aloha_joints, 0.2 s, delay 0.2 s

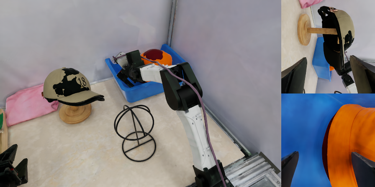R joints 4 133 102 -4 9 -31, 627 -310 88, 81 -10 -57, 24 -84 49, 87. L joints -7 61 7 45 -2 -91, 324 239 163, 99 -8 -15, 15 -1 99, 69. Camera -114 -7 736, 65 -30 -70, -42 -91 -1
[-0.118, 1.067, 0.124, 0.792, -0.032, -1.587, 0.77, 0.070, 2.322, 1.785, -0.076, 0.163, -0.547, 0.96]

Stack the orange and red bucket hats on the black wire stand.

[-0.118, 1.067, 0.124, 0.792, -0.032, -1.587, 0.77, 0.052, 2.324, 1.771, 0.037, 0.220, -0.634, 1.00]
